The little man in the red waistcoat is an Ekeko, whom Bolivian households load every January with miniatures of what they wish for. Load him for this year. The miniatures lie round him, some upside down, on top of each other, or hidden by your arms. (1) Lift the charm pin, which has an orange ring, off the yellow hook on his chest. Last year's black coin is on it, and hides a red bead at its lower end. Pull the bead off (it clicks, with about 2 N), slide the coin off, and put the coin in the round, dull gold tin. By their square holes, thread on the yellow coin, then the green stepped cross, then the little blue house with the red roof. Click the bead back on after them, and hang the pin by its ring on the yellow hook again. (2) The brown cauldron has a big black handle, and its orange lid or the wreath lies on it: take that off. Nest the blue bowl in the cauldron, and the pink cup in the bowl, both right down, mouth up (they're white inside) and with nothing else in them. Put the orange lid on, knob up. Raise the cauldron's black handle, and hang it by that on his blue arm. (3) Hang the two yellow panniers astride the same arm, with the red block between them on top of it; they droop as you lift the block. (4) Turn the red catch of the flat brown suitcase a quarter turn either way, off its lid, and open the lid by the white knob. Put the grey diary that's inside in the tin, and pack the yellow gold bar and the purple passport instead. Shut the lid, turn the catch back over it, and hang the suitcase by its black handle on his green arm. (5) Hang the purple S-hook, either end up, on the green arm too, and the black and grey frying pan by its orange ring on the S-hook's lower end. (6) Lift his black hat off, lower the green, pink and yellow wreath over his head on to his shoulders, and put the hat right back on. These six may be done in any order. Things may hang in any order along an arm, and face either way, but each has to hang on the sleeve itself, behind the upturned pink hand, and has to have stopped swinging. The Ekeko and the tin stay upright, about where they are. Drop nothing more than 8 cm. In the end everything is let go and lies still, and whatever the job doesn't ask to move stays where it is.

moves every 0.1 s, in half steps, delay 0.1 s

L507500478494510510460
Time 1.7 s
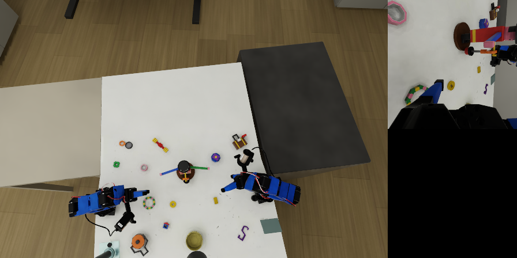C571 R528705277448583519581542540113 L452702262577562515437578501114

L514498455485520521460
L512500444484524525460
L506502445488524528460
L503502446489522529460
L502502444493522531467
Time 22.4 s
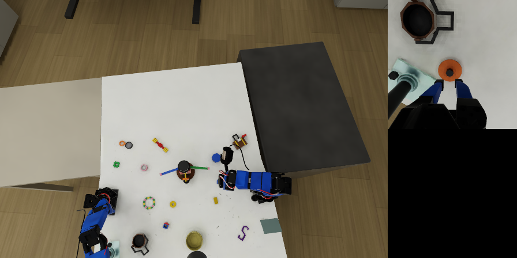C571 R523710273498600500600502498026 L432708195499600500435499576021

R501508487500494500490
R503508488500494500490
R501506491
R502502497
R501502498
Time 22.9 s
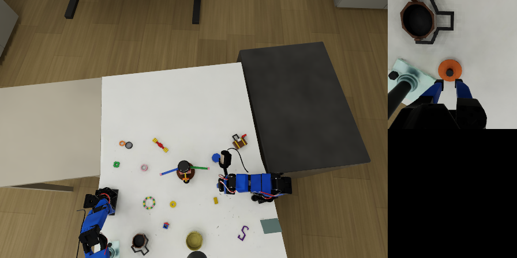C571 R523711270498600500600502504026 L432708195499600500435499576021

hold
hold
hold
hold
hold
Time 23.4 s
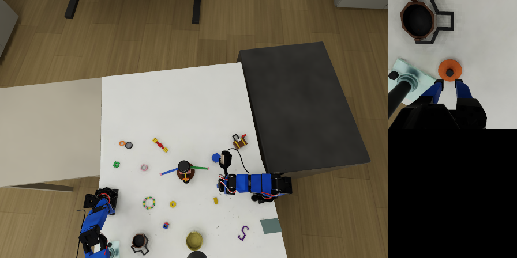C571 R523711270498600500600502503026 L432708195499600500435499576021

R503514502500500496490
R507524504
R510522504500500493490
R505518503
R501516503
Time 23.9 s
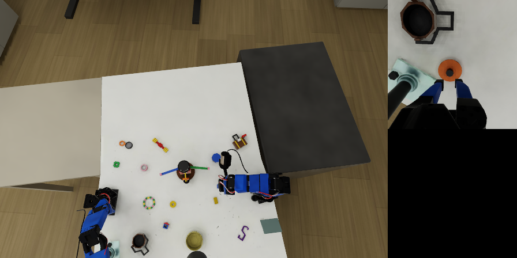C571 R523715270499600499600501503026 L432708195499600500435499576021

R502514501
R503514502
R502514504
R503514502
R502508501
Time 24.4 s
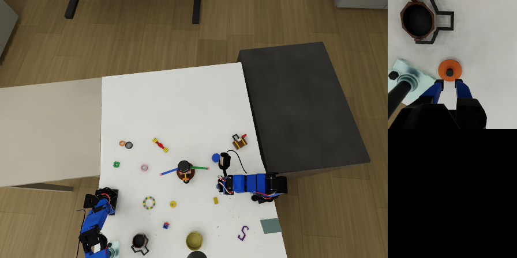C571 R523719270499600499600501503026 L432708195499600500435499576021

R501504503
hold
hold
hold
R501500503500500500527
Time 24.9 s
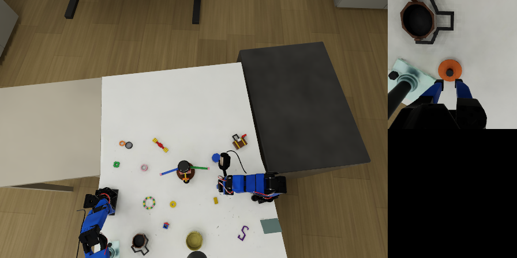C571 R523719270500600499600500503026 L432708195499600500435499576021

R501500503500500500527
R499500502500500500520
R499500502500500500505
hold
hold
